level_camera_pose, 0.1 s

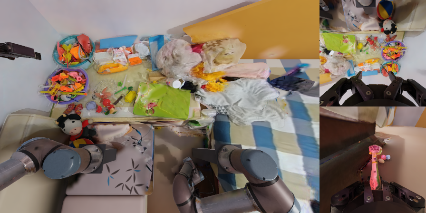R 343 1370 -478, 37 71 -59, -85 0 -53, 33. L -482 337 306, -2 88 48, -100 -3 0, 88. Camera 1429, 0 95 32, 100 0 0
R586843131537571441415500447033 L380584326498588548400497500088

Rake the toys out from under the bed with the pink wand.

R585842131537571440415500447010
